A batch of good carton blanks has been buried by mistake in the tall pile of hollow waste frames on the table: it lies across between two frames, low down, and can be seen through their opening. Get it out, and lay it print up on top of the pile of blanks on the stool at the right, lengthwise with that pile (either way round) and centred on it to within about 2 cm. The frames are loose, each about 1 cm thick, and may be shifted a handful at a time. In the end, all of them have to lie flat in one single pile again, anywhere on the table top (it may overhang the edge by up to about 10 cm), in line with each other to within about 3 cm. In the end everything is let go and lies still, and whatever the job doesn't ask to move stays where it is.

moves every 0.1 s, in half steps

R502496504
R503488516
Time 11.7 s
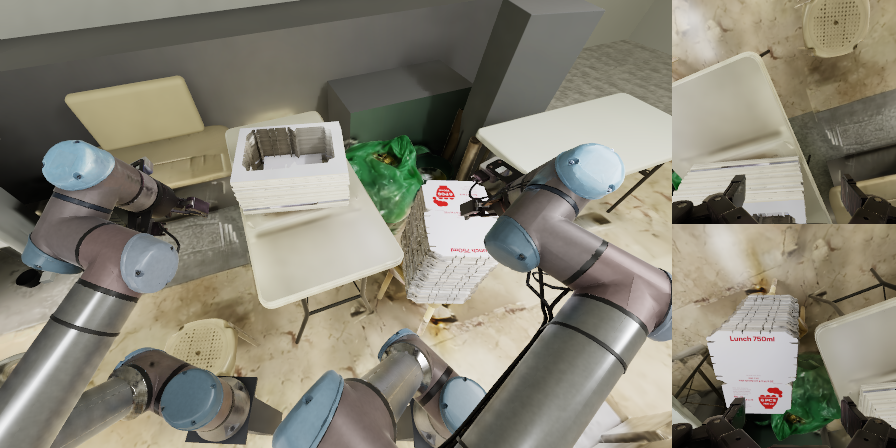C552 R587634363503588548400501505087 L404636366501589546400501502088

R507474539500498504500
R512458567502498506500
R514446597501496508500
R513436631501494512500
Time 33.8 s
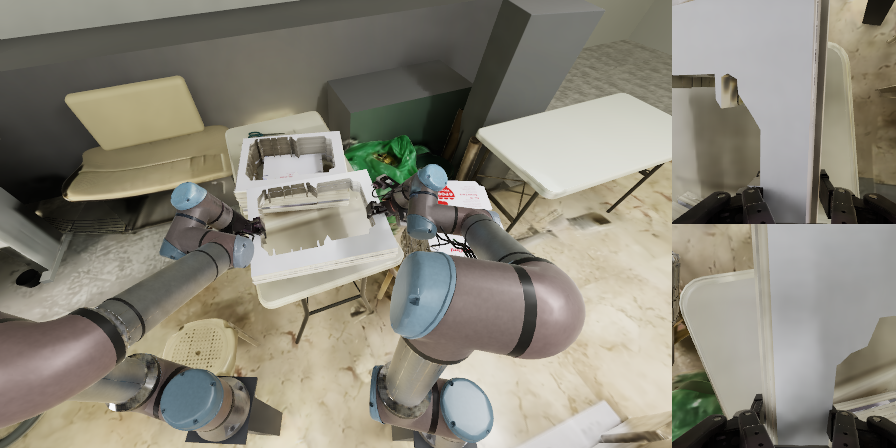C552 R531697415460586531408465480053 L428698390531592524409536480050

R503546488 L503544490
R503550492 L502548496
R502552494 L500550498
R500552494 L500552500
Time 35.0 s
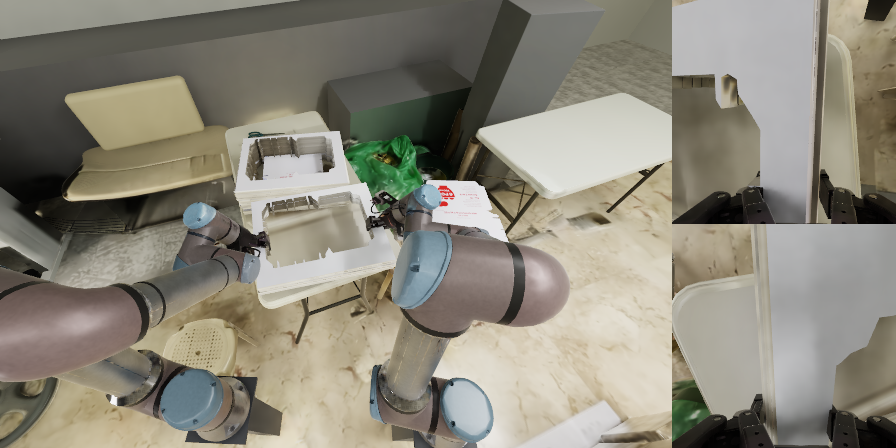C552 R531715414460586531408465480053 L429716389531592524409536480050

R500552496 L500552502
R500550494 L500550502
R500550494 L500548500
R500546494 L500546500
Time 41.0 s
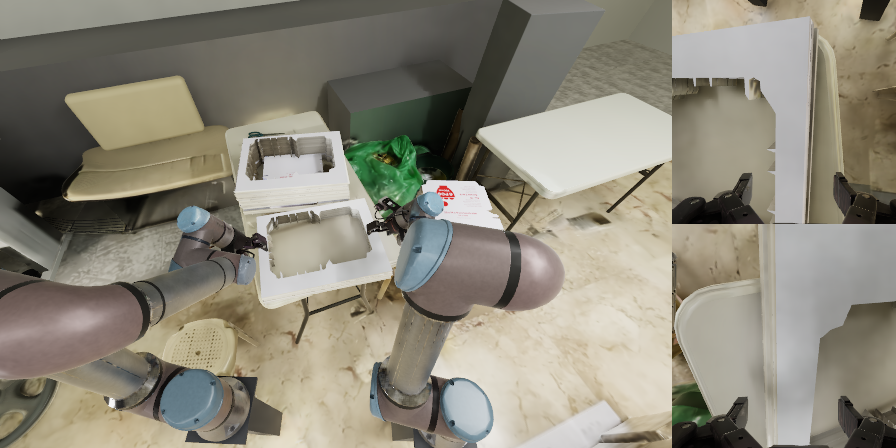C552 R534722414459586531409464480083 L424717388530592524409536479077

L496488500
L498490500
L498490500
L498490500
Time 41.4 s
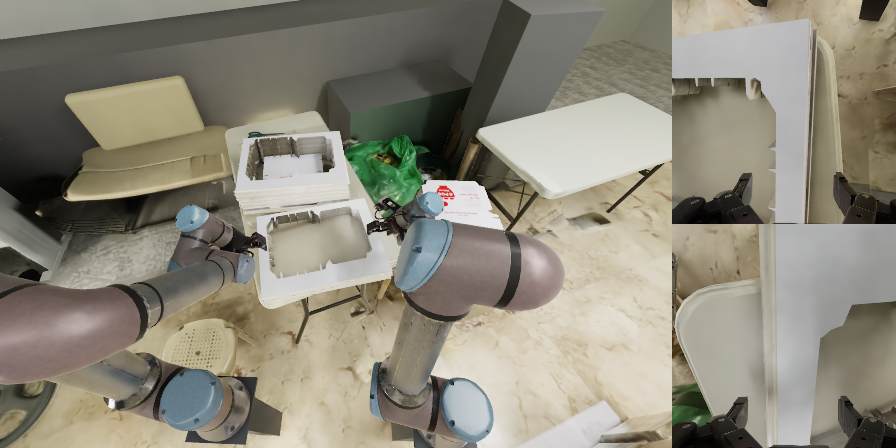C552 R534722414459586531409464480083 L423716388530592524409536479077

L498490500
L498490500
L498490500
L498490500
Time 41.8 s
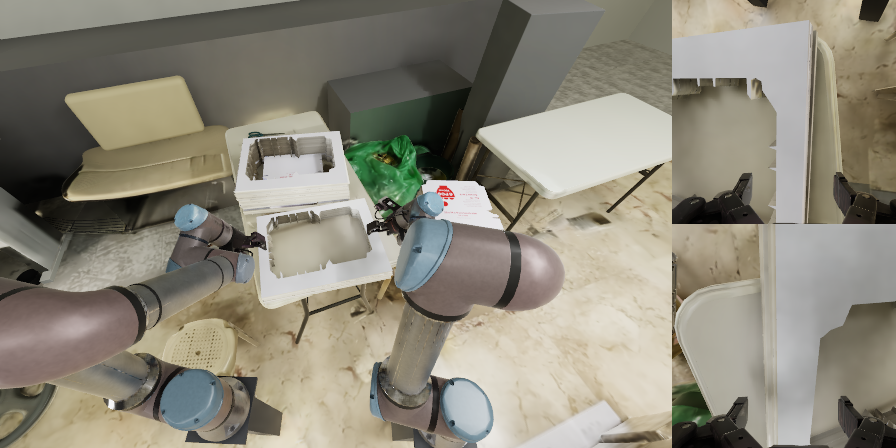C552 R534722414459586531409464480083 L423715388530592524409536479077

L498490500
L498490500
L498490500
L498492502
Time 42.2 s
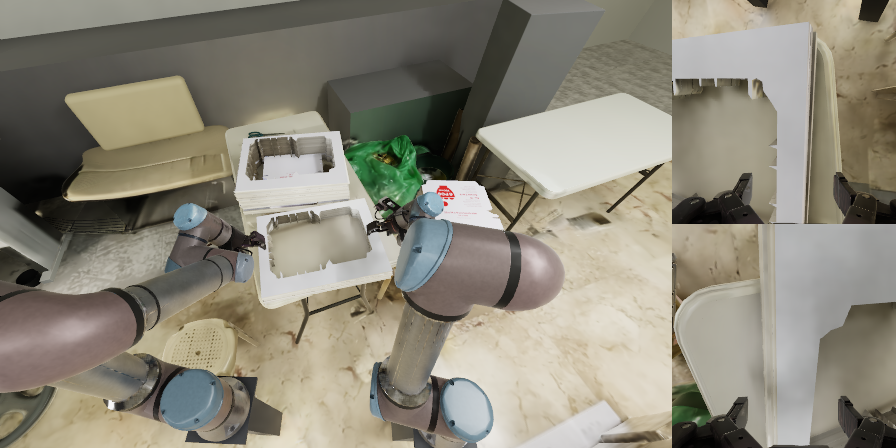C552 R534722414459586531409464480083 L423714388530592524409536479077

L498494502
L498496502
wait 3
R500500506
R499496522
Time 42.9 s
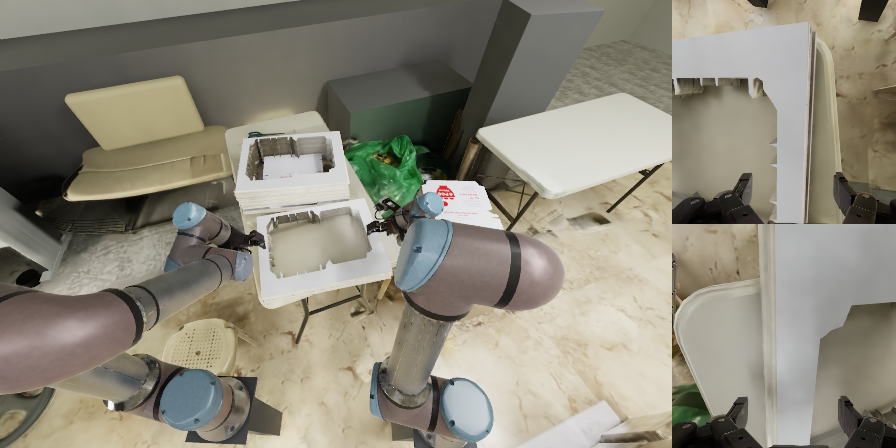C552 R534722414459586531409464480083 L423713388531592524409536479077

R499490544
R497480574
R495474602498502498500
R491466630
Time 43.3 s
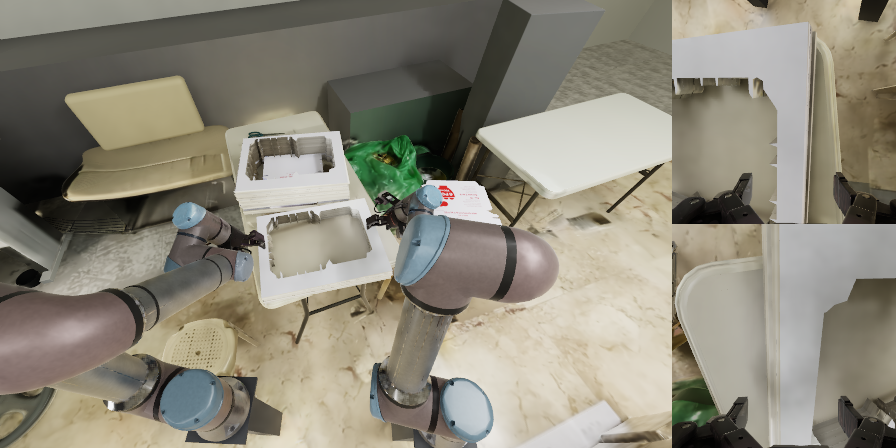C552 R534720422459586531409464480083 L423713388531592524409536479077

R486458653498504498500
R479452671
R470448684496504500500
R461444694
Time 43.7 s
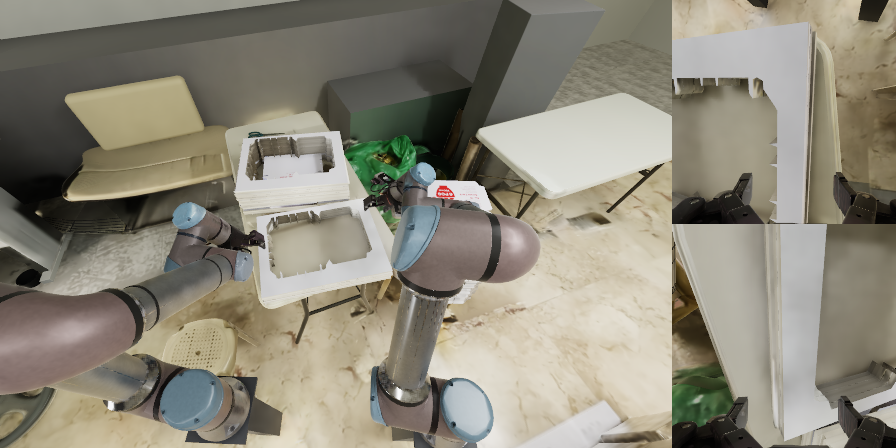C552 R532715442460587530408464482083 L423713388531592524409536479077

R451442697496504500500
R443440697496506500500
R433440690496506500500
R424440681498506498500
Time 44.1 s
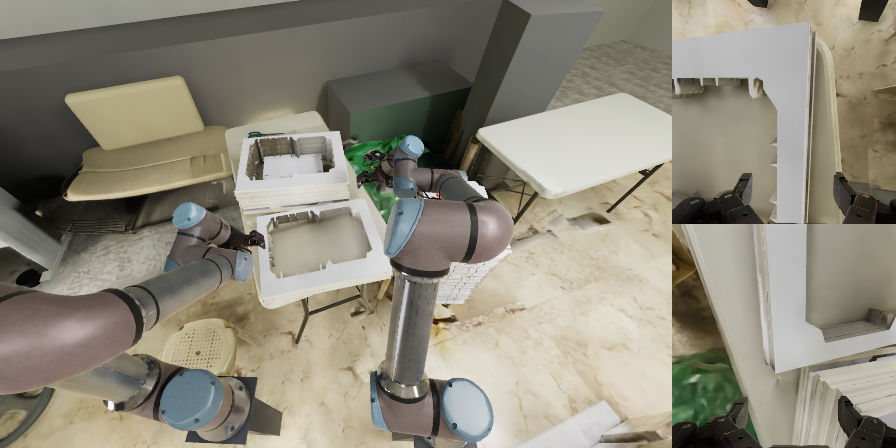C552 R526708466461587530408464484083 L423713388531592524409536479077

R417442667
R412444651498504498500
R411446634498504500500
R410452616498506500500
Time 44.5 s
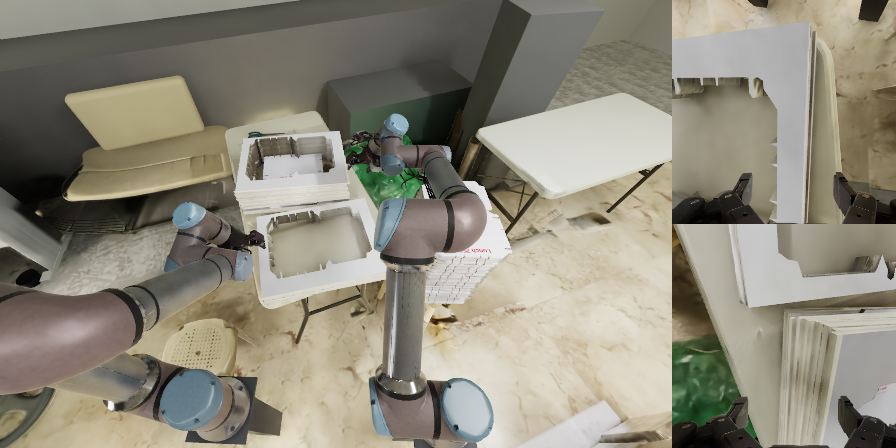C552 R516701485462587530408465486083 L423713388531592524409536479077

R413456599
R417462581
R424468563498504500500
R435472548
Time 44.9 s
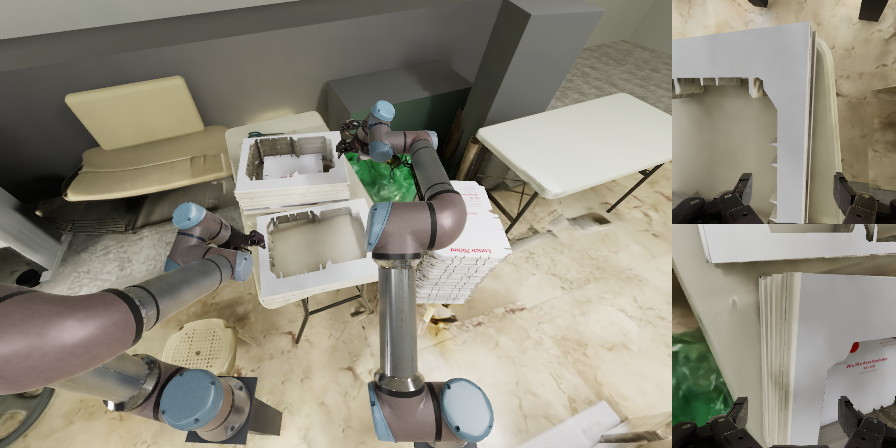C552 R506696496463588530407464488083 L423713388531592524409536479077

R446478534
R460484523
R473490514
R484494507
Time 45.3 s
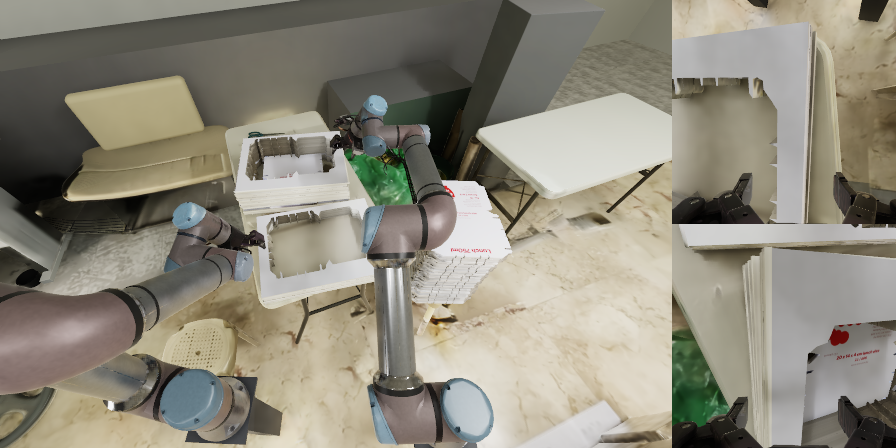C552 R501694499463588530407464489083 L423713388531592524409536479077

R492498503
R496498502
hold
hold
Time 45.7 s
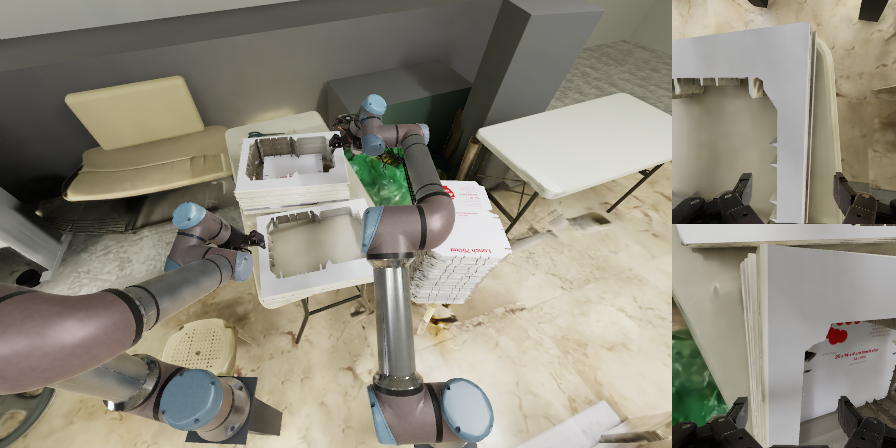C552 R500694500463588530407464489083 L423713388531592524409536479077

L500498504
L501494520
L501486544
L499474576500502500500
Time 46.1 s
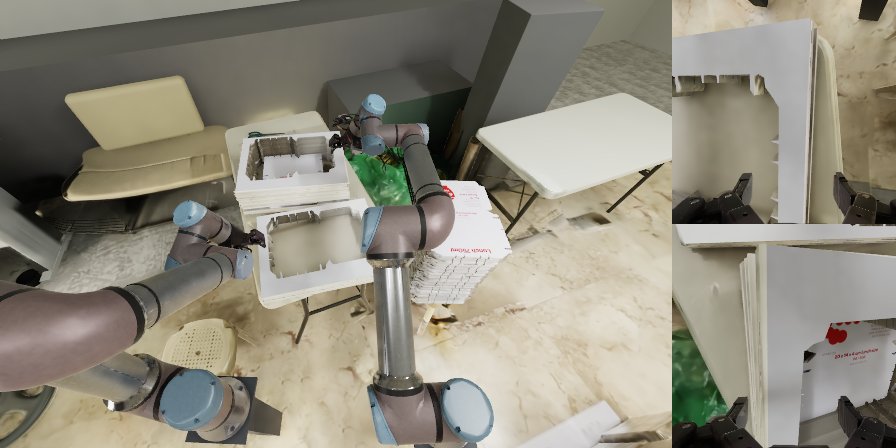C552 R500694500463588530407464489083 L423713390531592524409536479077

L497464610
L495456640500504500500
L489450666
L484446687500506500500
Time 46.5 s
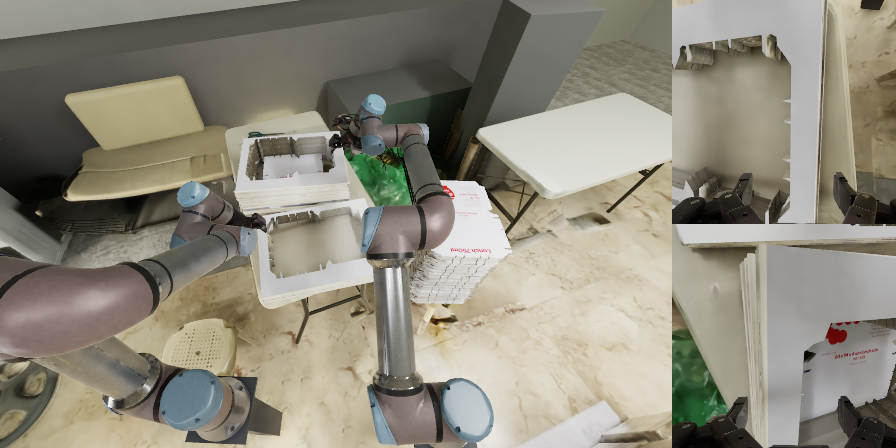C552 R500694500463588530407464489083 L422708405531592524409536481077

L476444705
L468446718500506500500
L459448724500506500500
L449452727500506500500
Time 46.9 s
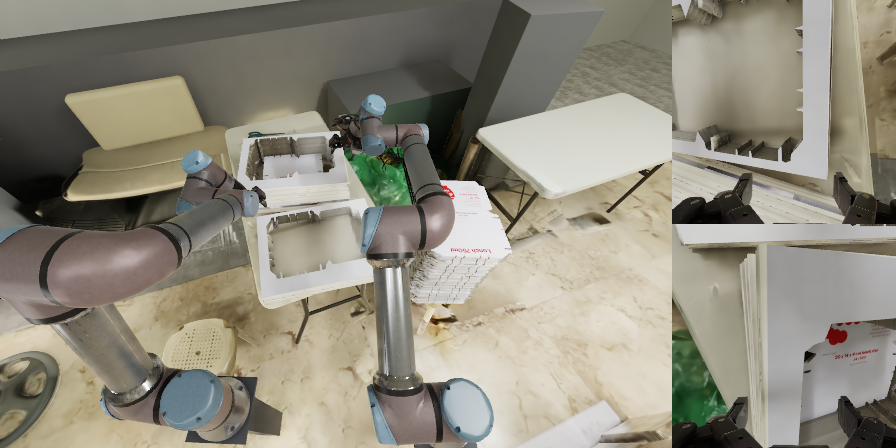C552 R500694499463588530407464489083 L419701431531592523408536483077

L439456722500506500500
L430462716500506500500
L422470703500506500500
L417476689500506500500
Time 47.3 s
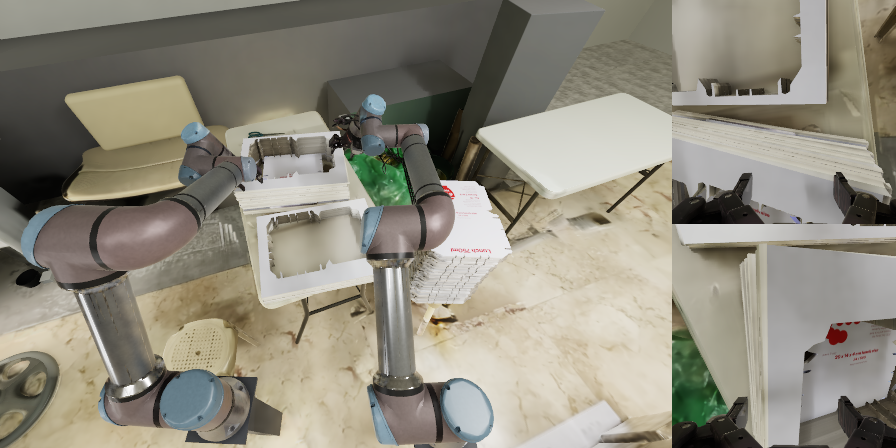C552 R500694500463588530407464489083 L411696457532592522408535485077

L414484673500506500500
L414490653
L415494633500506500500
L420500613
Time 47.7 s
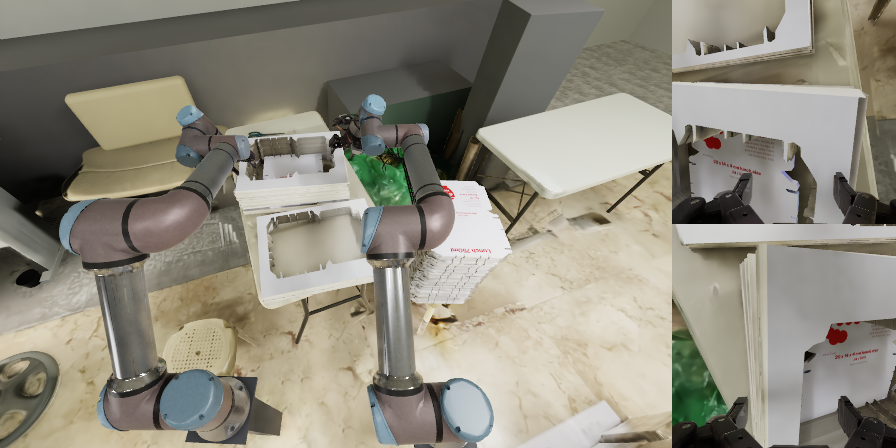C552 R500694500463588530407464489083 L402695476532592522407535487077

L426502593
L435504576
L446506557500502498500
L461504540
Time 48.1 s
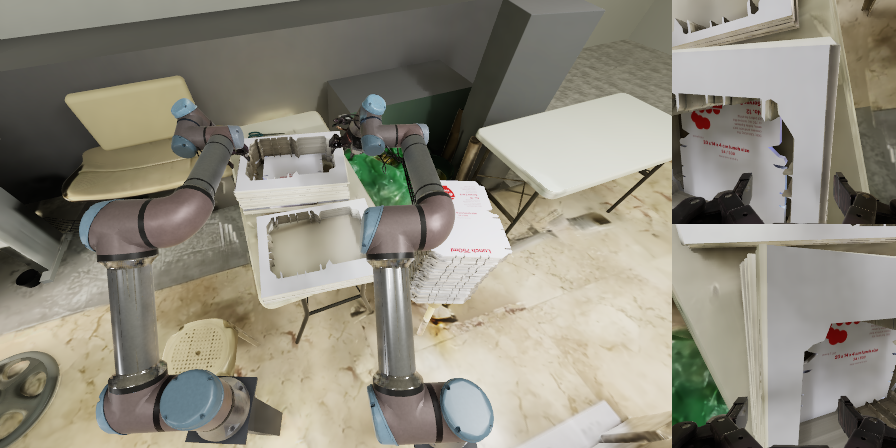C552 R500694500463588530407464489083 L394695486533592521407535489077

L474504524
L485502513
L491502507
L494502504
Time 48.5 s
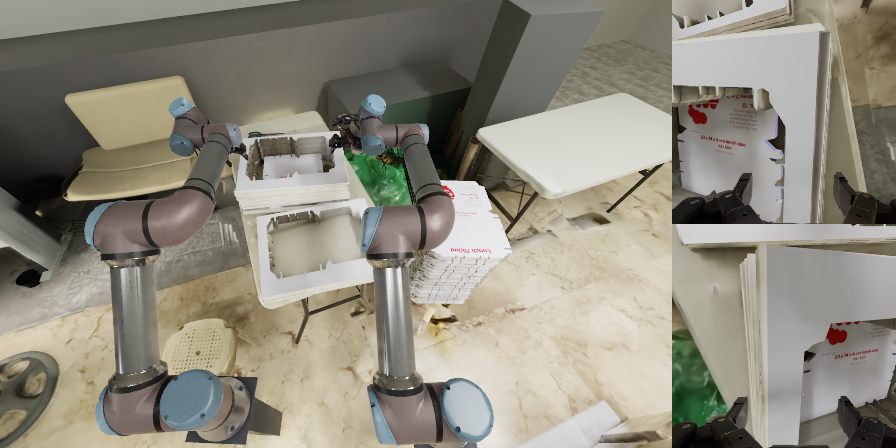C552 R500694500463588530407464489083 L392695489533592521407536489077

L496502502
hold
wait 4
R498512502 L502510502
R496524506500502500500 L504522504500502500500
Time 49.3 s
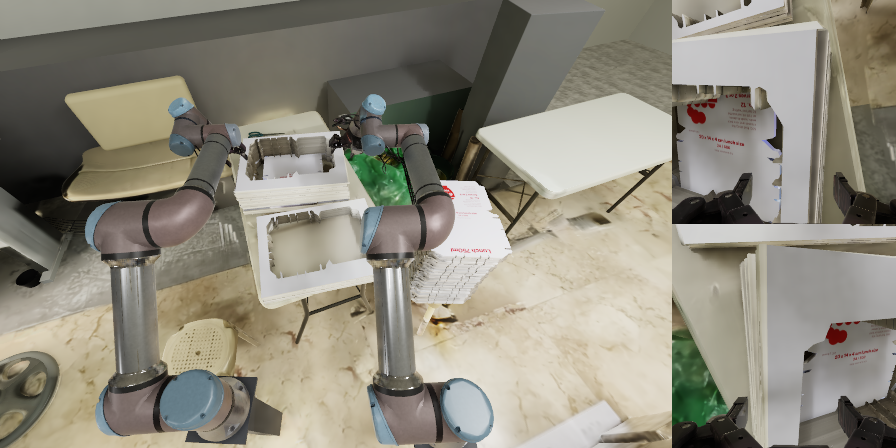C552 R500694500463588530407464489083 L391696489533592521407536489077

R495534510 L503532508
R493544510 L505540510
R493544508 L505534508
R493542508 L505534508
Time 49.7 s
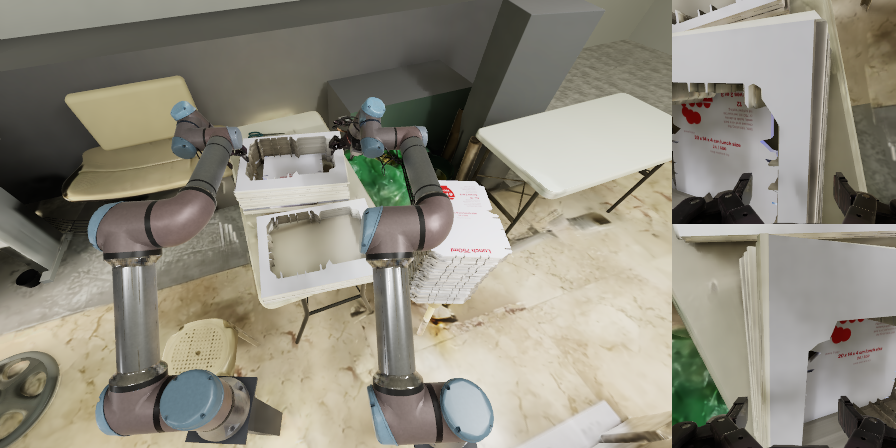C552 R500697501463588531407464490083 L391699490534592521407536490077

R493542508 L506534506
R493540508 L506532506
R493536510 L506532506
R493534510 L506530506
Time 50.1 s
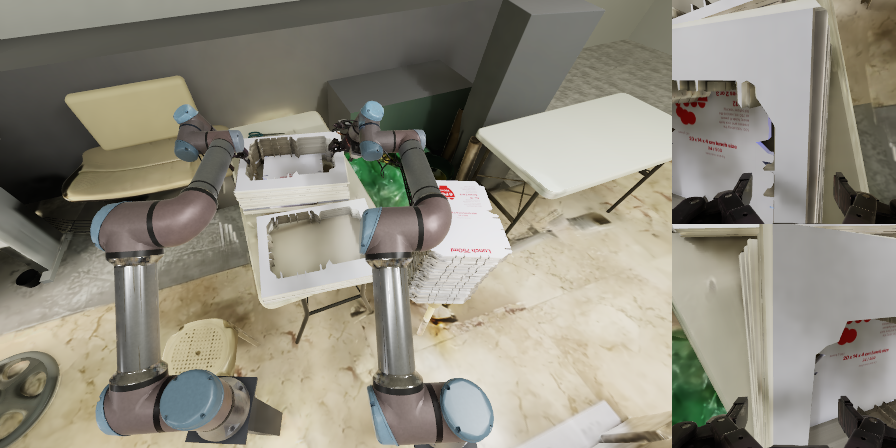C552 R500701502463588531407464490083 L392703490534592521407536490077

R493532510 L506528506
R493530508 L506526504
R493528508 L506524504
R494526506 L504522504
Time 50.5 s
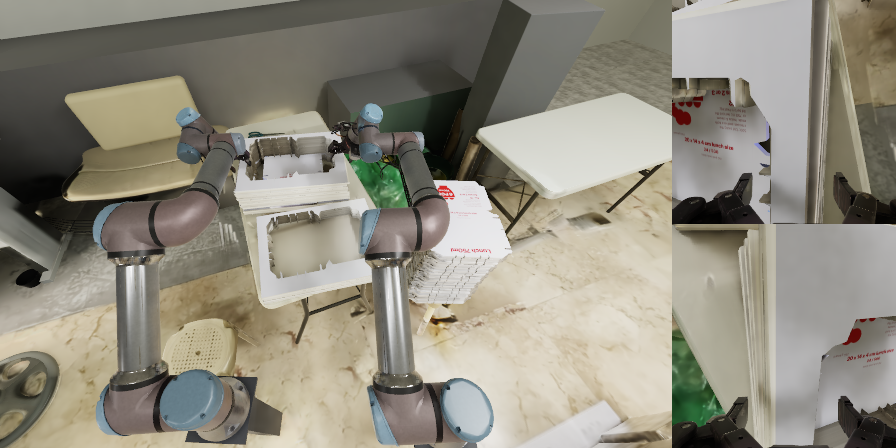C552 R499704503463588531407464490083 L392706491534592521407536490077

R494526506 L504520504
R494524506 L504520504
R494522504 L504518504
R494520504 L504516502
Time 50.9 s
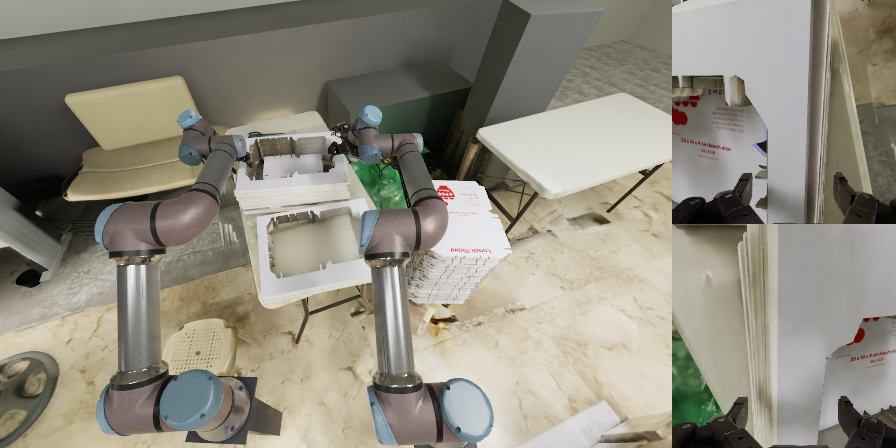C552 R499706503463588531407464490083 L392708491534592521407536490077

R496518504 L504514502
R496518504 L504512502
R496516502 L504512502
R494516502 L504512502
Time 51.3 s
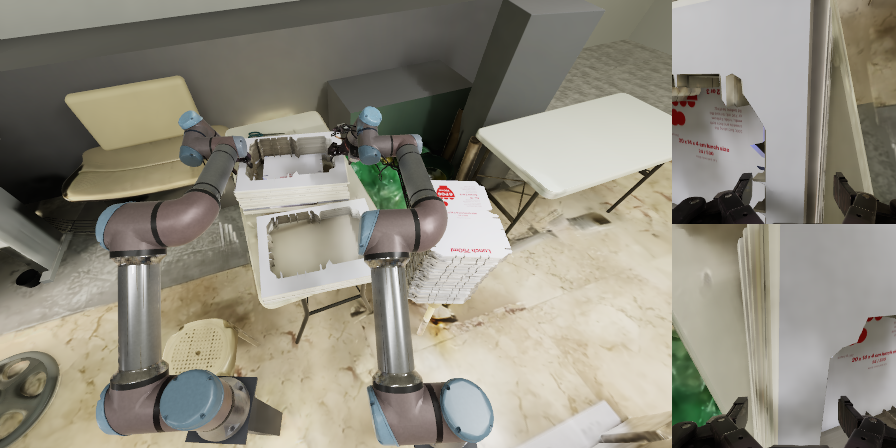C552 R498707504463588531407464490083 L392709492534592521407536490077

R494516502 L504512502
R494516502 L504512502
R494516502 L504510502
R496516502 L504510502
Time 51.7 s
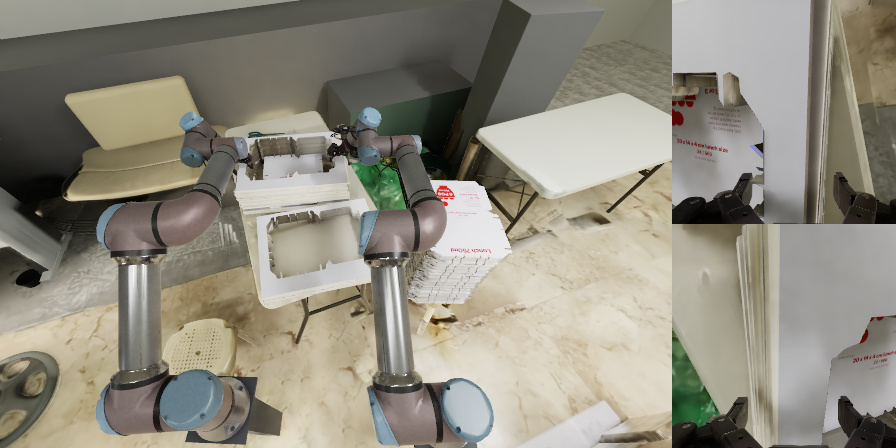C552 R498708504463588531407464490083 L393710492534592521407536490077

R496514502 L504510502
R496514502 L504510502
R494514502 L504510502
R494516502 L504510502
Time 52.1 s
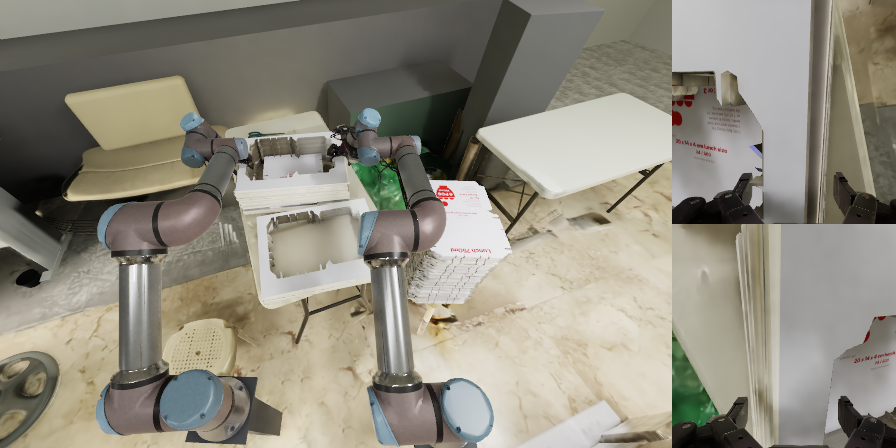C552 R498709504463588531407464490083 L393711492534592521407536490077

R494514502 L504510500
R496512502 L504508500
R496510502 L504506500
R496510500 L502504500
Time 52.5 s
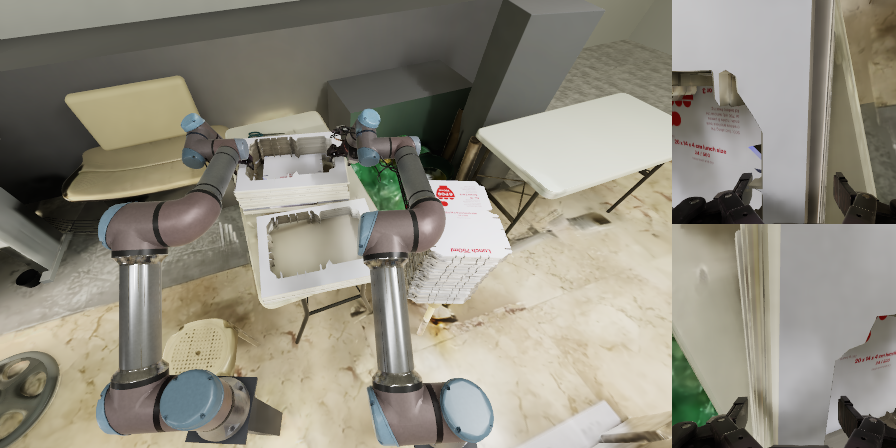C552 R498709505463588531407464490083 L393712492534592521407536490077

R498510500 L502504500
R498508500
R498506500
hold
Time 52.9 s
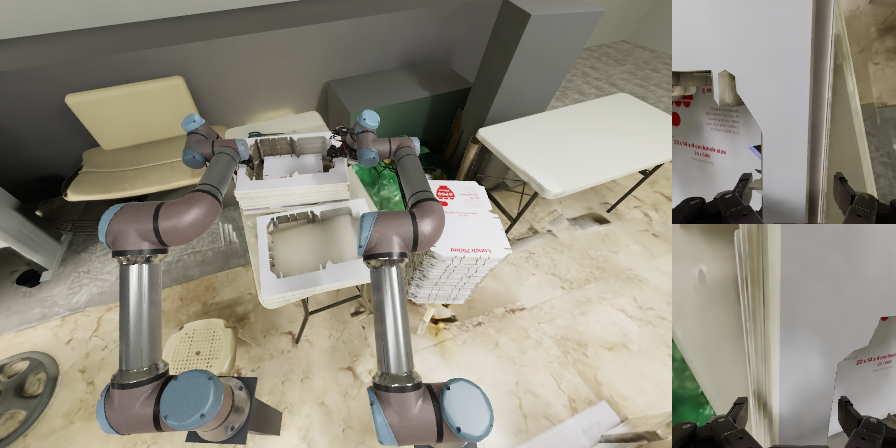C552 R497711505463588530407464490083 L393712492534592521407536490077

hold
hold
hold
R500498500500502500460 L500498500500500500460
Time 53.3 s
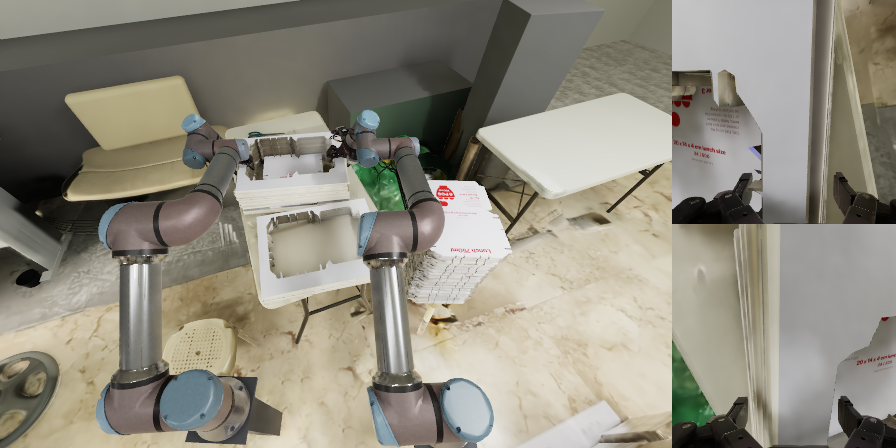C552 R497711505463588530407464490083 L393713492534592521407536490077

R500498500500502500460 L500498500500500500460
R500498500500502500460 L500498500500500500460
R500498500
R500498498500500500460 L500498500500500500460
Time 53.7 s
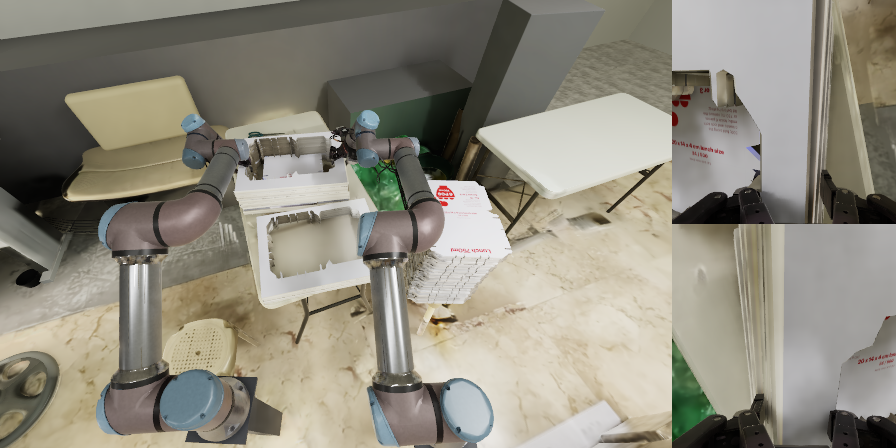C552 R497711505464588531407465491053 L393713492533592521407536490053

R498496498500500500460 L504498500500502500460
R500496498500500500460 L506498500500502500460
R500496500500498500460 L506498500500502500460
R498486500 L504486500
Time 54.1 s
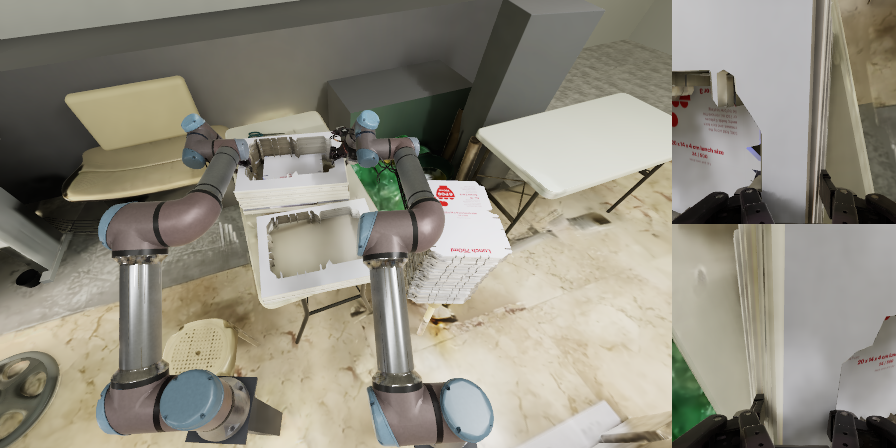C552 R497711505464588530407465491053 L393713492533592521407536490052

R498476500 L504476500
R498464500 L504466502
R498456502 L504456502
R498450502 L504448504
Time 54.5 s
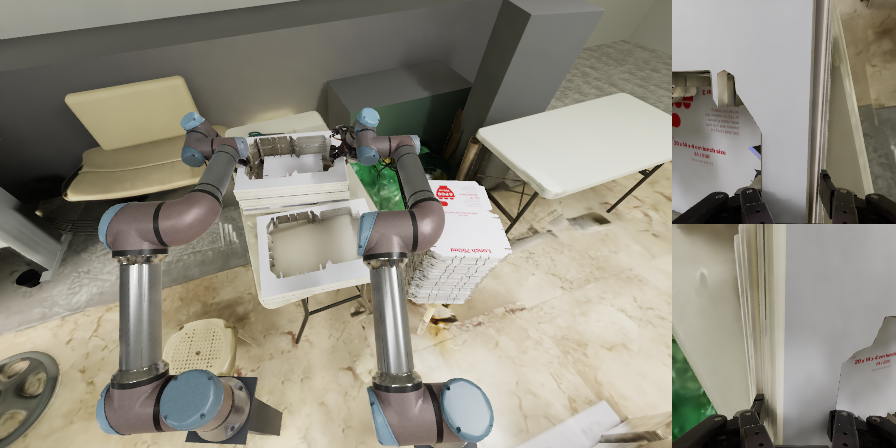C552 R497709504464588530407465491053 L393711492533592520407535490052

R498446504 L504444502
R498454504 L504450502
R498464504 L504460502
R498476502 L504472502
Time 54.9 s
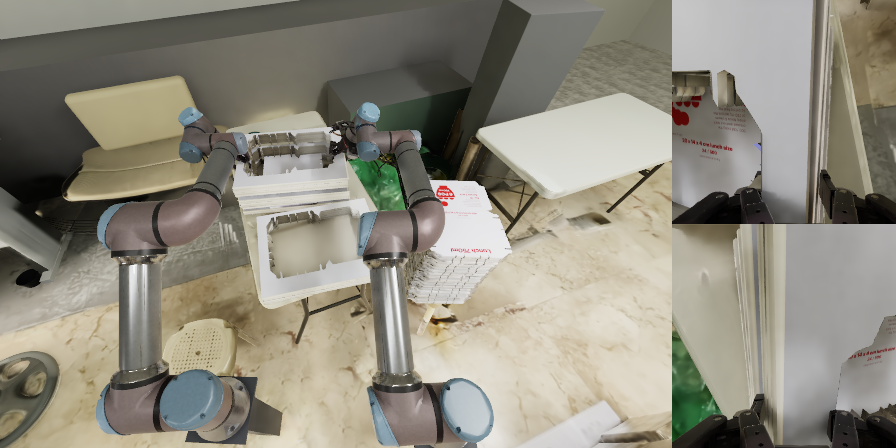C552 R497704504464588530407465491053 L393707492533592520407535490052

R498484502 L504478502
R498488502 L504482502
R498490502 L504482504
R498490502 L504484504
R498490502 L504484504
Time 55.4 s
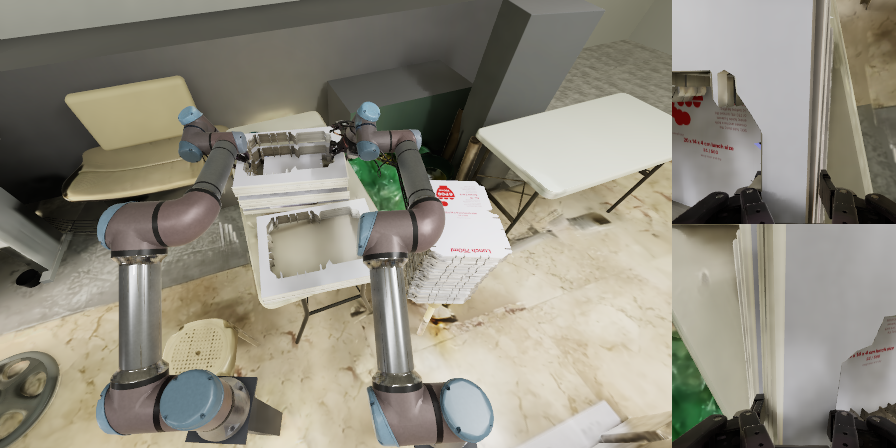C552 R497704504464588530407465491053 L393706492533592519407535490052

R498490502 L504484504
R498490502 L504486502
R498490502 L504486502
R498490502 L504488502
R498490502 L504488502
R498492502 L504488502
R498492502 L504488502
R498492502 L504488502
R498492502 L504488502
R498490502 L504488502
R498490502 L504488502
R503492492 L509486491
R505492482 L513486481
R510492475 L516486471
R512494469 L518486463502498498490
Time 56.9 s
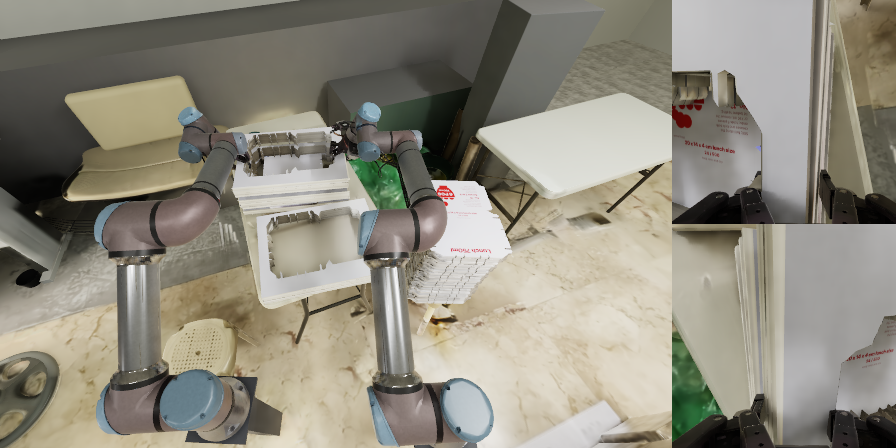C552 R498703502464588530407465491053 L393706490533592520407535490052

R512494465 L519486459
R512494463 L519488459
R512496463 L519488457
R512496463502498502490 L521488457
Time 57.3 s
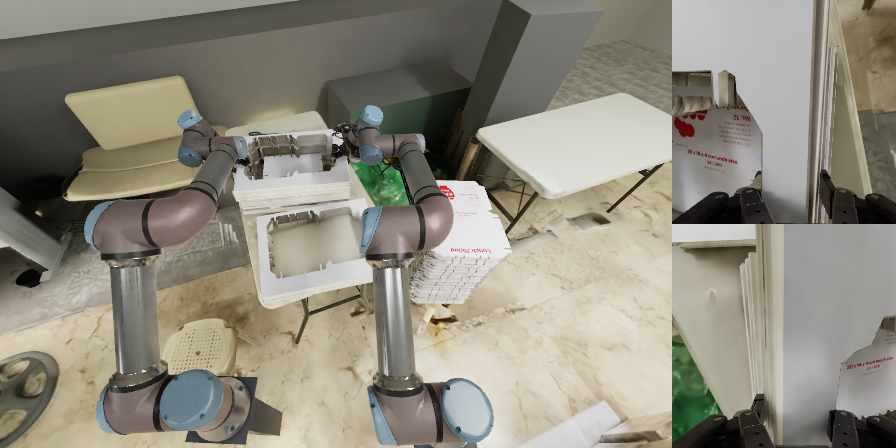C552 R500704498464588530407465491053 L395706485533592520407536489052

R512496463 L521486457502498500490
R512496463 L521486457
R512494463 L519486457
R512494463 L519486457
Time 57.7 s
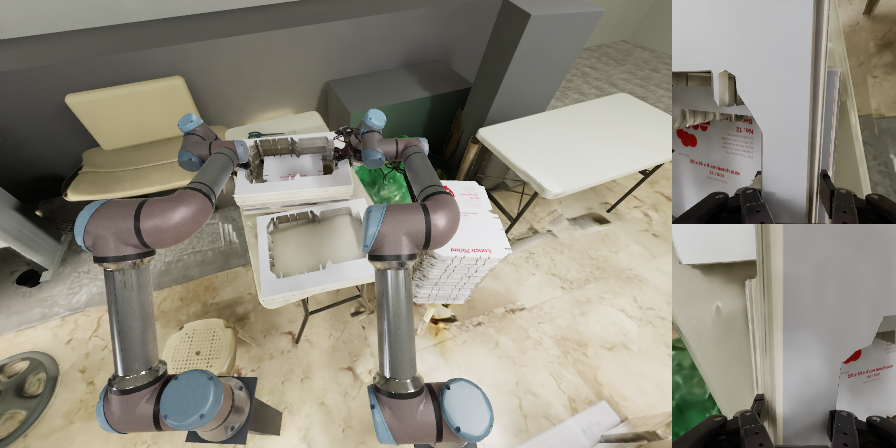C552 R501704494463588530407465490053 L397706480533592520407535488052

R512494463502496500490 L519488457
R513494461 L519488455
R512496463 L519488457504498498490
R512496463 L519488457
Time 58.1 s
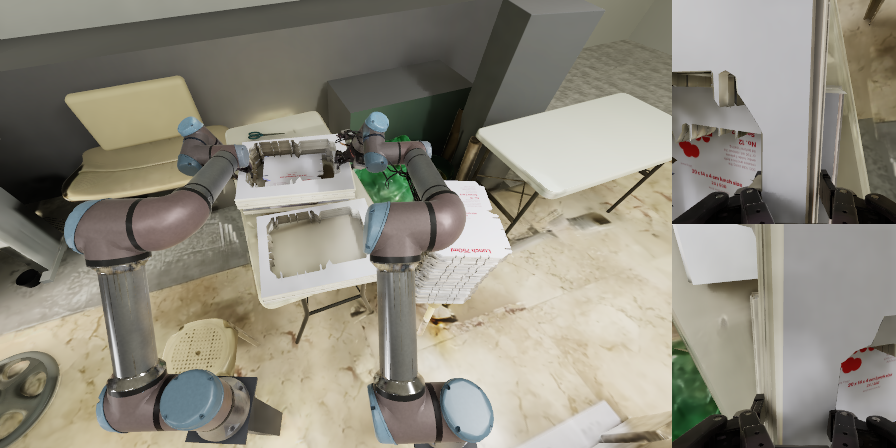C552 R503704488463588529407465489053 L399706474533592520407535488052

R512496463 L521488457
R512496463 L521488457
R512494463 L521488457
R513494461500498502490 L521488457
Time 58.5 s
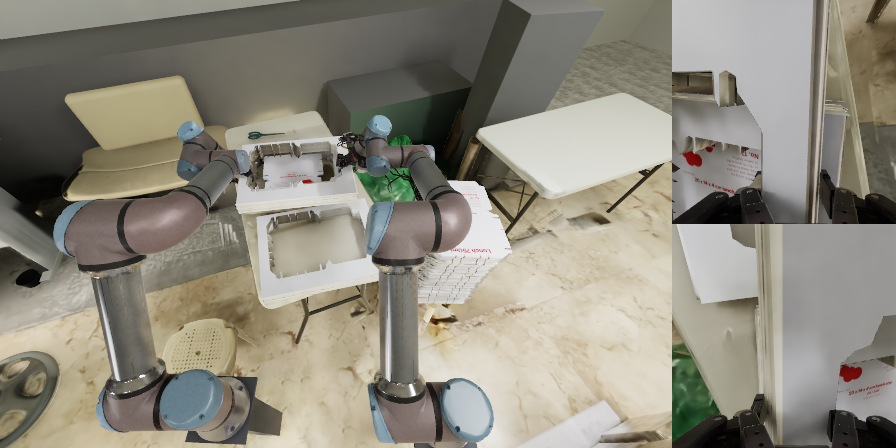C552 R505704484463588529407465489053 L401706468533592521407536487052

R512494463 L519490457502498500490
R512494463 L519490457
R512494463 L519490455
R512494463502498502490 L519490457
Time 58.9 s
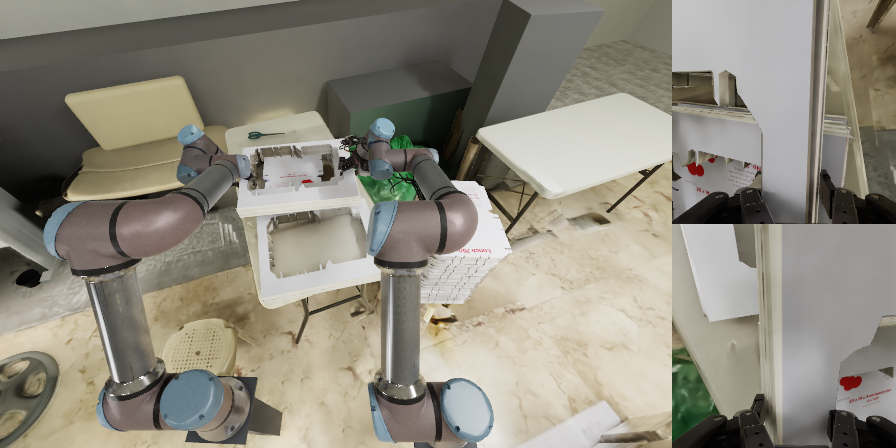C552 R507705479463588529407464489053 L403706463532592521407535487052

R512494463 L519490457
R512494463 L519490457
R512494463502496500490 L519490457
R512494463 L519492457502498498490
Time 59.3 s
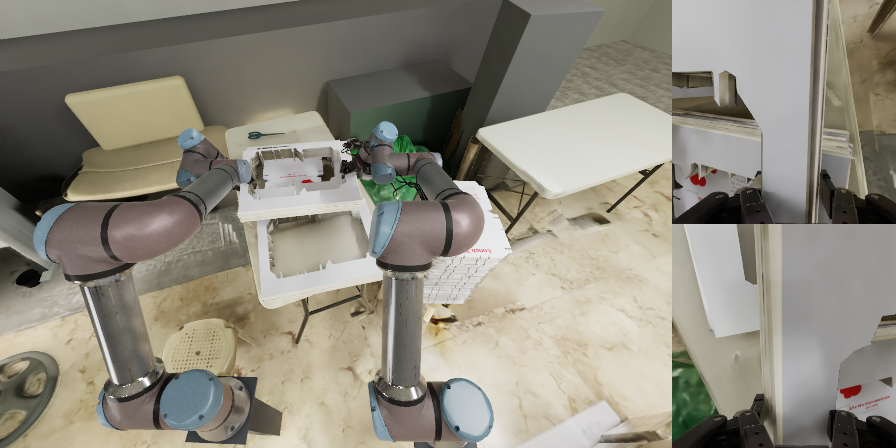C552 R509705474462588528407464488053 L405706457532592521407535487052

R512494463 L519492455
R512496463 L519492457
R512496463 L519490457
R512496463 L519490457
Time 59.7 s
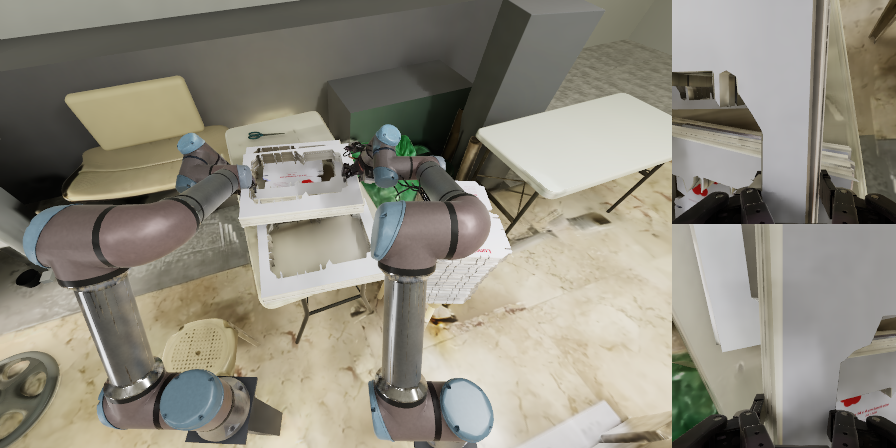C552 R510705469462588528407465487053 L406706452532592521408536486052

R512496463 L519490457502498500490
R512496463 L519490457
R514496463502498502490 L519490457
R512496465 L519492457
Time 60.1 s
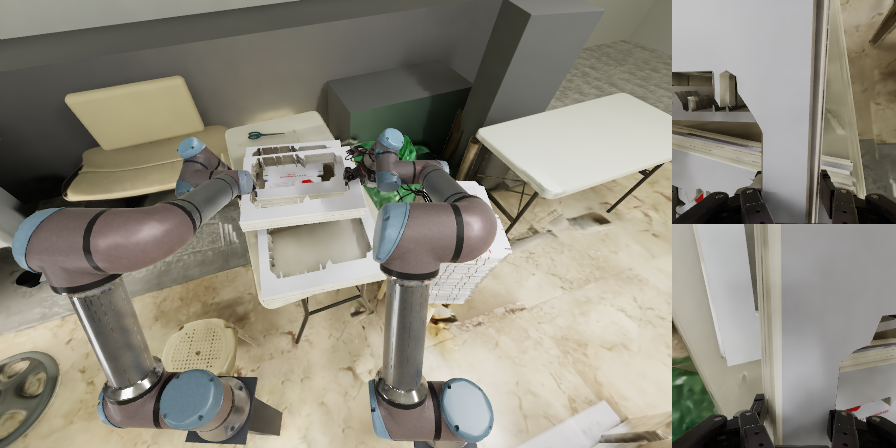C552 R512705464462588528407465487053 L408706447532592521408535485052

R512496465 L519492457
R512494463502496500490 L519492457502498498490
R512494465 L519492457
R512494463 L519492457
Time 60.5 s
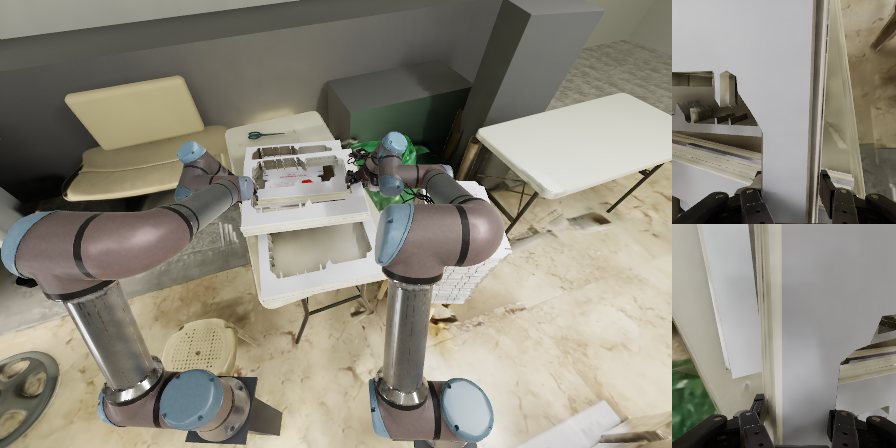C552 R514705459462588528408465486053 L410706441532592522408535485052

R512496463 L519492457
R512496463 L519492457
R512496463 L519492457
R514496463 L519492457502498500490
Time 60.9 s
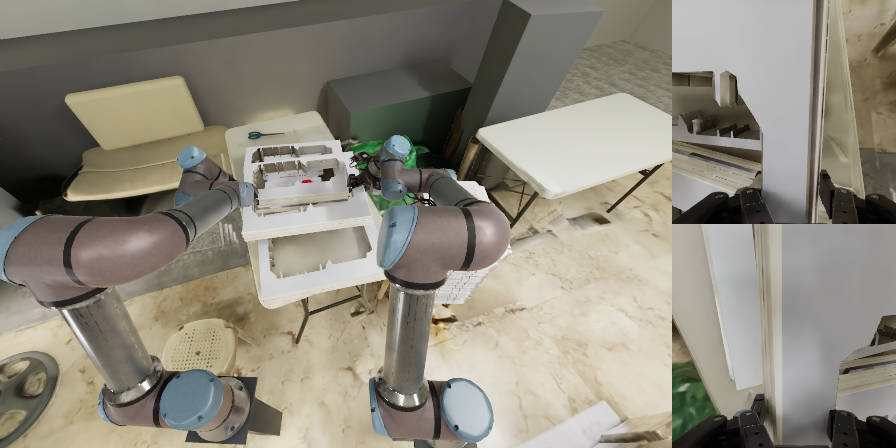C552 R515705455462588528408465485053 L412706436532592522408536484052

R514496463502498502490 L519492457
R514496463 L519492457
R512496463 L519492457
R512496465 L519492457
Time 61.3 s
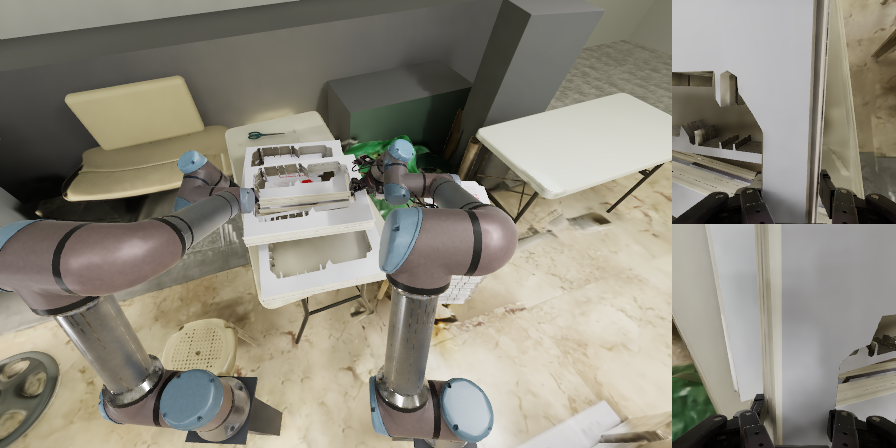C552 R517705450462588528408464485053 L414706430531592522408535483052

R512496465500496500490 L519492457502498498490
R512496463 L519492457
R512496465 L519492457
R512498463 L519492457
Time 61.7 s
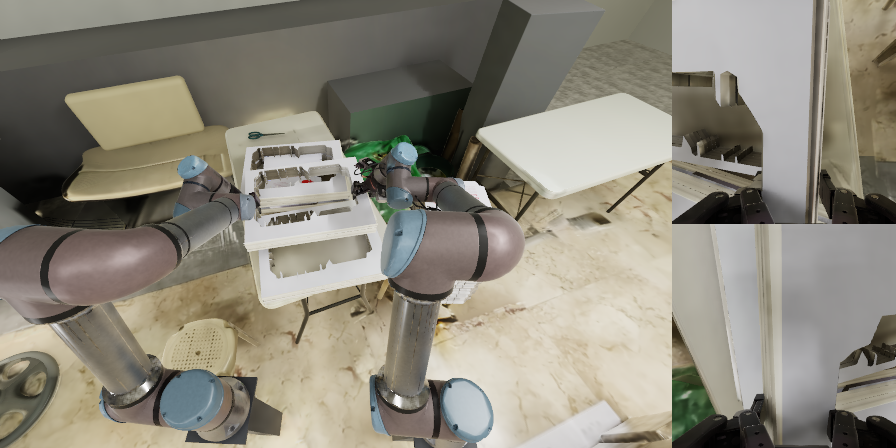C552 R519705445461588527408465484053 L416706425531592522408535483052

R513498461 L519492457
R512498463 L519492457504498500490
R512496463 L519492457
R512496463 L519494457
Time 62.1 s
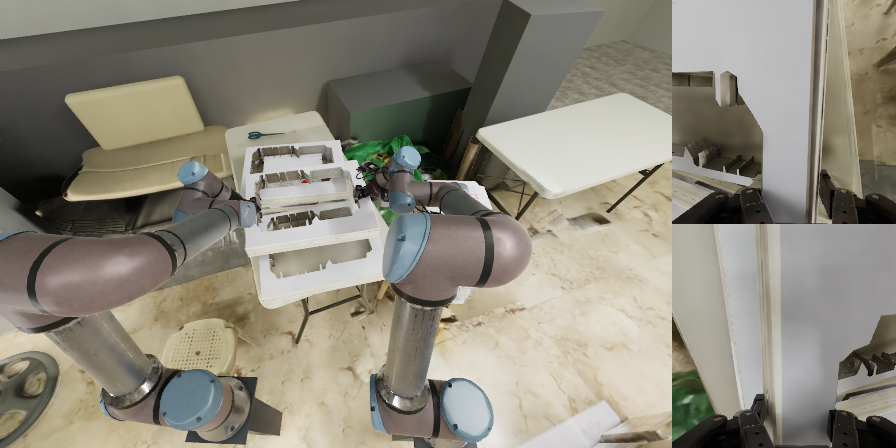C552 R521705440462588527408465484053 L418706419531592523408535482052

R512496463502498502490 L519494457
R512498463 L519494457
R512498463 L519494457502498498490
R512498465 L519494457
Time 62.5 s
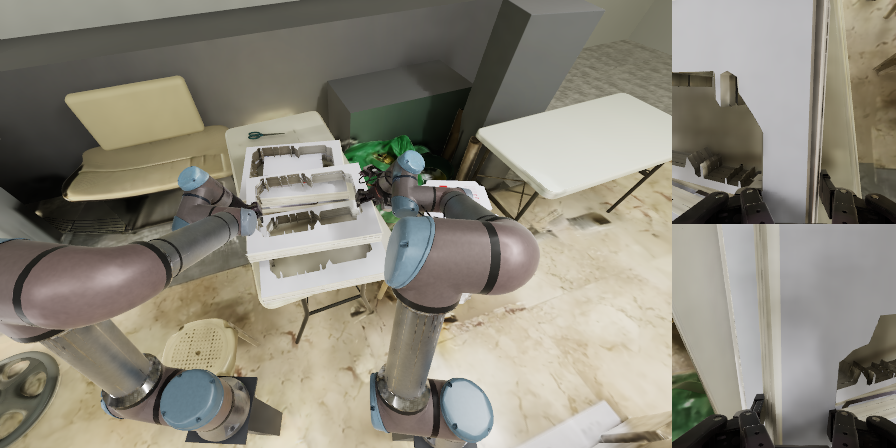C552 R522705435461588527408464483053 L420706414531592523408535482052

R512496463 L519494457
R512496463502496500490 L519492457
R512496463 L519492457
R512496463 L519492457
